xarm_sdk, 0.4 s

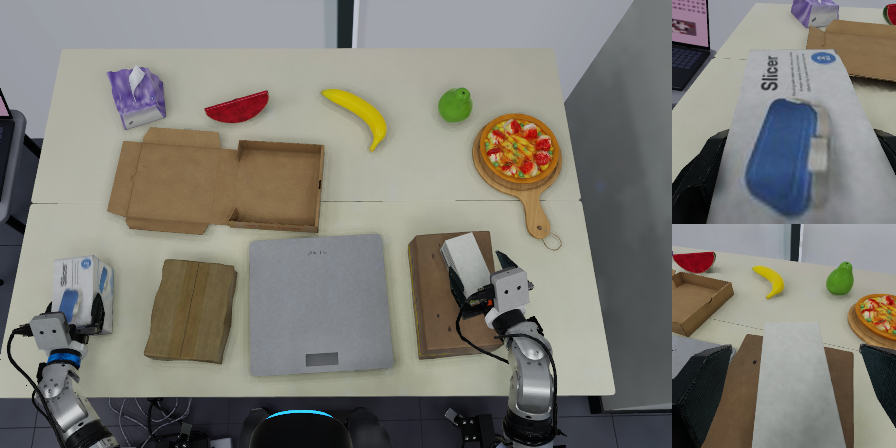R 322 -275 192, 92 26 -28, 27 -96 -1, 81. L 317 424 78, 96 6 -29, 7 -100 2, 71. Camera 65 -31 1081, 36 -2 -93, -4 -100 0
right.set_servo_cartesian([322.5, -275.1, 192.4, -178.5, -73.7, 14.3])
right.set_gripper_position(840)
left.set_servo_cartesian([317.3, 424.2, 78.1, 175.5, -73.4, 8.1])
left.set_gripper_position(736)

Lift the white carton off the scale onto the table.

right.set_servo_cartesian([322.5, -275.1, 192.4, -178.6, -73.6, 14.4])
right.set_gripper_position(845)
left.set_servo_cartesian([315.4, 429.7, 73.9, 176.8, -73.4, 7.9])
left.set_gripper_position(623)
